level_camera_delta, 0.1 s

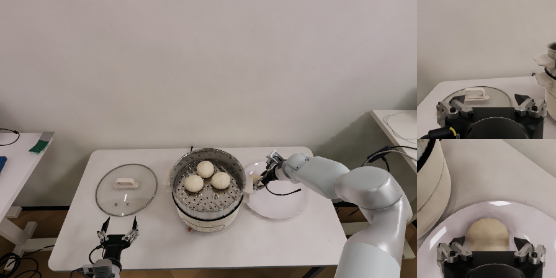R 219 972 640, -37 87 33, 66 0 75, 89. L -312 836 397, -8 24 97, 100 6 6, 90. Camera 1001, 0 73 68, 100 0 0

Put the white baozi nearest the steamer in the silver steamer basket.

R500500500500500500497
